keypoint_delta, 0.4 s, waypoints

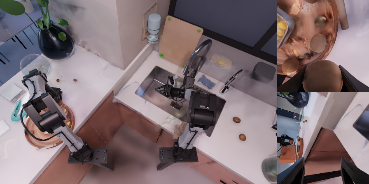R 136 872 503, -86 37 34, 45 87 21, 58. L -465 859 412, 4 100 -2, 18 1 98, 46. Camera 968, 1 87 49, 100 -1 0

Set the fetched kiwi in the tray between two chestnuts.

R547505494497529473515531471 L447500459457500459475500545
